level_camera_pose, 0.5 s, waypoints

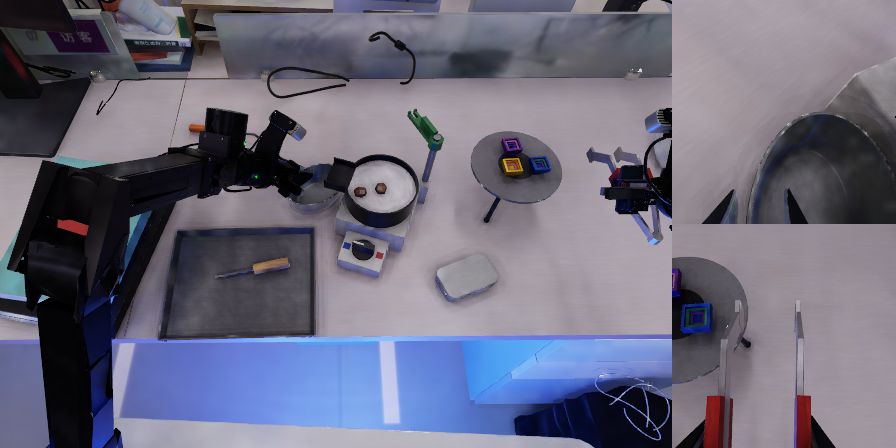R 407 513 368, 0 73 68, 100 -1 1, 44. L -59 684 514, 69 60 40, 64 -25 -73, 23. Camera 722, 0 86 51, 100 0 0
R602628342500573568600499501044 L485671378569560540564475427023

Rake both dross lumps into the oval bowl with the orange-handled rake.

R602628342500573568600499501041 L470662385563565543555501417028
